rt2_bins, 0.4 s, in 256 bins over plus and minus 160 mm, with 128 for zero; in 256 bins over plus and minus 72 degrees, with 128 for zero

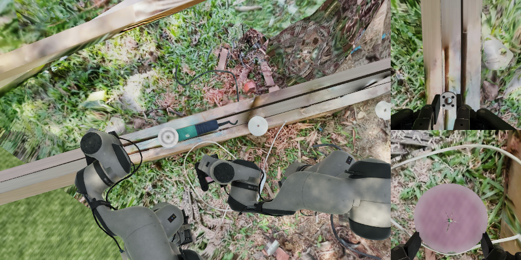R 150 39 152, 0 0 -100, 100 1 0, 83. L 354 412 265, 0 0 -100, 100 -1 0, 26. Camera 206 126 1507, 11 -3 -99, -28 -96 0

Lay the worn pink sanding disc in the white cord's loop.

0 119 120 84 128 128 128 89 128 128 128 128 128 128 255
